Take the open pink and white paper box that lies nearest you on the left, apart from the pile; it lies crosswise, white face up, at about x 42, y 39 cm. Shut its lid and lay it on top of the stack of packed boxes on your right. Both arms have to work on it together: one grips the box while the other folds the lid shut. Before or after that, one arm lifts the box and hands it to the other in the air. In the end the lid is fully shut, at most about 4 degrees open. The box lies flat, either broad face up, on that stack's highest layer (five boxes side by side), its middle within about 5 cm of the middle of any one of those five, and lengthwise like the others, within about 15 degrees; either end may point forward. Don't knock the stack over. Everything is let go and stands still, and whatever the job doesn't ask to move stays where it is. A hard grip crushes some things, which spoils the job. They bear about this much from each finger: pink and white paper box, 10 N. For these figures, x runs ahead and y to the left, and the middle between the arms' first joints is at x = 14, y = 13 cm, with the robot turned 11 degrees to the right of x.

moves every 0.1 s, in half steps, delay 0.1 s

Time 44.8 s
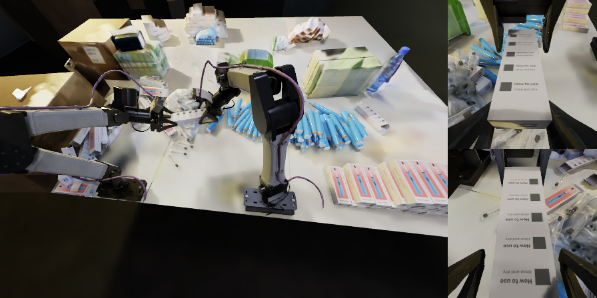C558 R468620366421560485482501598075 L445620365591538516518500402049

R500502500500500500495
R500500500500500500495
R500500500500500500495
R500500500500500500495
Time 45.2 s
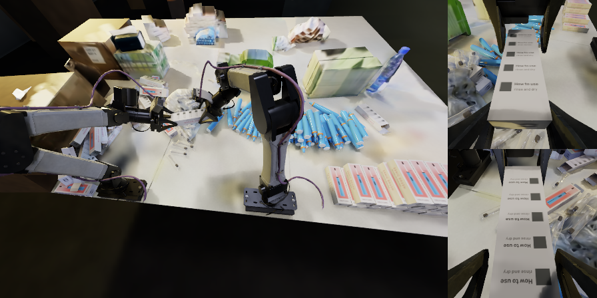C558 R468621366421560484482502598067 L445620365591538516518500402049

R500500500500500500495
R500500500500500500495
R500500500500500500495
R500500500500500500495
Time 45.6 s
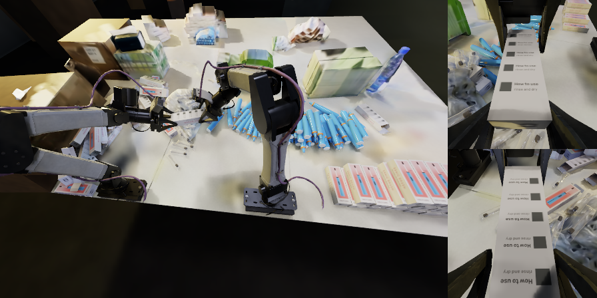C558 R468621366421560484482502598061 L445620365591538516518500402049

R500500500500500500495
R500500500500500500495
R500500500500500500495
R500500500500500500495
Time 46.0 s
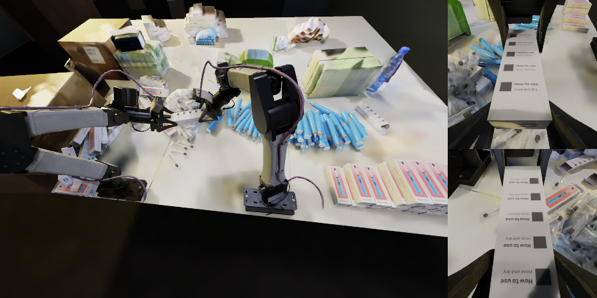C558 R468621366421560484482502598054 L445620365591538516518500402049

R499500498498500501495
R501500497497500499495
R501500497497500499495
R501500497497500499495
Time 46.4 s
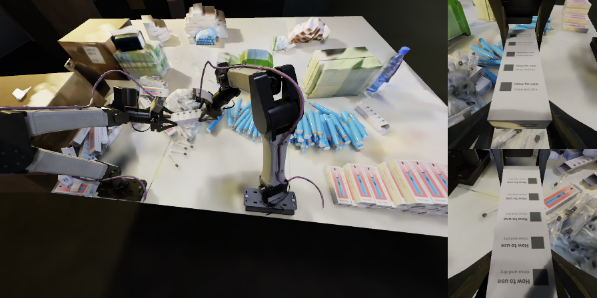C558 R468621367421560485482501598049 L445620365591538516518499402049

R499500498498500501495
R499500498498500501509
hold
hold
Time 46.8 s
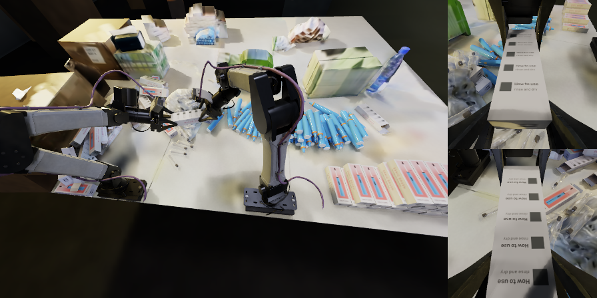C558 R468621367421560485482501598049 L445620365591538516518499402049

hold
L499500503500500500525
L499500503500500500525
L500500500500500500513
